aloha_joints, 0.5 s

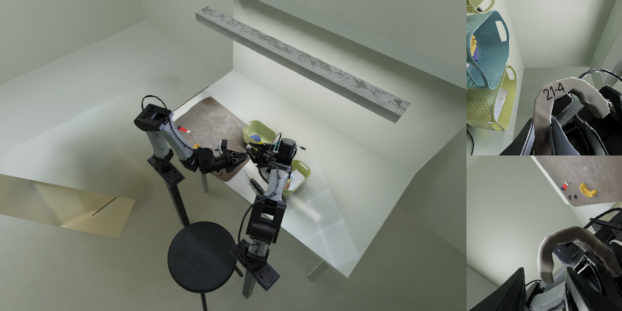R joints 28 87 61 -9 -58 97, 272 -1 240, -3 95 -30, -61 -25 -75, 35. L joints -68 87 25 59 -44 -91, 246 10 191, 91 -41 -3, 3 -2 100, 13. Camera -263 -464 1207, 39 41 -82, 73 -68 0
[-1.192, 1.519, 0.442, 1.036, -0.768, -1.595, 0.14, 0.493, 1.520, 1.063, -0.151, -1.021, 1.696, 0.35]

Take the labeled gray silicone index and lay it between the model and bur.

[-1.192, 1.519, 0.442, 1.036, -0.768, -1.595, 0.09, 0.506, 1.532, 1.070, -0.142, -0.974, 1.722, 0.35]
